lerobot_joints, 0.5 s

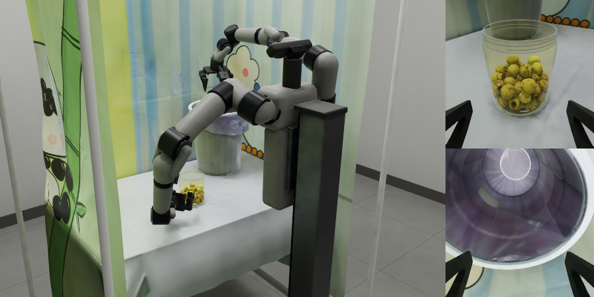R joints -101 10 -99 -24 2 -65 -57, 555 -148 387, 20 -5 -98, 33 95 1, 89. L joints -20 68 -74 -79 48 -61 -31, 319 211 73, 49 -86 -17, -87 -49 0, 90. Camera -1056 1177 870, 72 -61 -34, -65 -76 0
{"right_j1.pos": -101.4, "right_j2.pos": 10.0, "right_j3.pos": -99.2, "right_j4.pos": -24.0, "right_j5.pos": 1.6, "right_j6.pos": -64.8, "right_j7.pos": -57.1, "right_grip.pos": 98, "left_j1.pos": -19.5, "left_j2.pos": 68.0, "left_j3.pos": -74.0, "left_j4.pos": -79.0, "left_j5.pos": 47.8, "left_j6.pos": -61.4, "left_j7.pos": -31.2, "left_grip.pos": 100}

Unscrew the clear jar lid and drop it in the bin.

{"right_j1.pos": -102.7, "right_j2.pos": 11.0, "right_j3.pos": -100.3, "right_j4.pos": -25.9, "right_j5.pos": 3.2, "right_j6.pos": -63.2, "right_j7.pos": -58.3, "right_grip.pos": 100, "left_j1.pos": -19.5, "left_j2.pos": 68.0, "left_j3.pos": -74.0, "left_j4.pos": -79.0, "left_j5.pos": 47.8, "left_j6.pos": -61.4, "left_j7.pos": -31.2, "left_grip.pos": 100}
